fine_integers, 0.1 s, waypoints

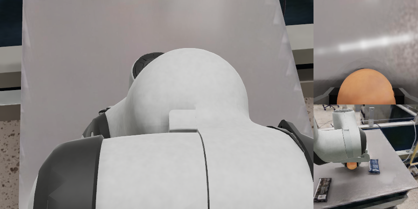R 475 58 30, 0 0 -100, 2 -100 0, 56. Camera 156 31 908, 41 4 -91, 9 -100 0
47512,5843,3022,31377,272,-38,5582

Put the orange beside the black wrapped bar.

47177,5783,4332,31357,187,-6,5010
